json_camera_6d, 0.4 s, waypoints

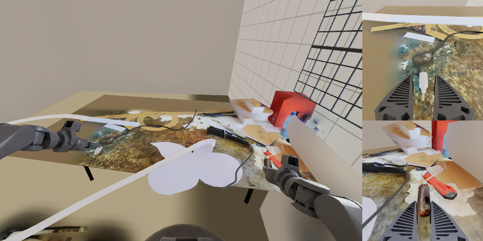R 437 243 724, 24 10 96, 93 26 -26, 33. L -487 139 813, 4 25 97, 100 4 -5, 55. Base. Camera 599, 1 -86 -50
{"right": {"position": [0.437, 0.243, 0.724], "rotation": [0.279, -0.960, 0.031, 0.929, 0.262, -0.262], "gripper": 0.033}, "left": {"position": [-0.487, 0.139, 0.813], "rotation": [0.056, -0.968, 0.244, 0.998, 0.044, -0.055], "gripper": 0.055}, "base": [0.000, 0.000, 0.000]}

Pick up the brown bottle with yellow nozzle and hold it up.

{"right": {"position": [0.437, 0.229, 0.717], "rotation": [0.279, -0.960, 0.030, 0.929, 0.262, -0.263], "gripper": 0.000}, "left": {"position": [-0.487, 0.128, 0.804], "rotation": [0.056, -0.969, 0.242, 0.998, 0.044, -0.055], "gripper": 0.056}, "base": [0.000, 0.000, 0.000]}
